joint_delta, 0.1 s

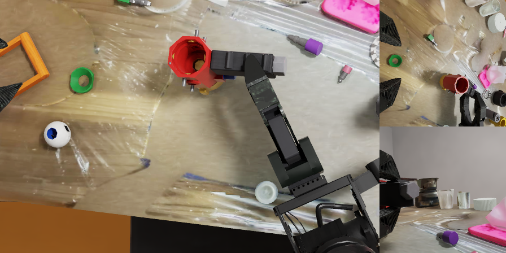R joints 6 -33 68 -83 -128 -29 52, 296 -78 84, 91 42 0, -3 5 -100, 39. L joints -19 92 -54 -136 49 27 -12, 283 210 184, 23 -52 -83, -91 -42 1, 54. Camera 146 -210 901, 8 25 -96, 2 -97 -25

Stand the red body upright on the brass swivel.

R494507499515499513516461 L500500500500500500500501
